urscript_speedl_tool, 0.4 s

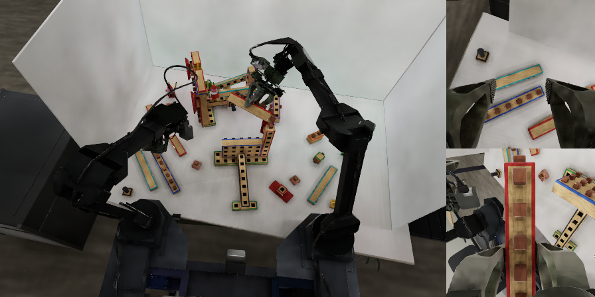R 96 686 557, -60 65 -46, 65 73 19, 31. L -256 758 466, -63 78 4, -12 -14 98, 55. Camera 996, 1 87 50, 100 -1 0

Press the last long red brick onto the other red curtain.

speedl(in_tool([-0.033, -0.048, 0.019, 0.15, -0.11, -0.07]), a=5) # right
rq_move(255) # right
speedl(in_tool([-0.007, 0.008, -0.010, -0.07, 0.07, 0.19]), a=5) # left
rq_move(48) # left
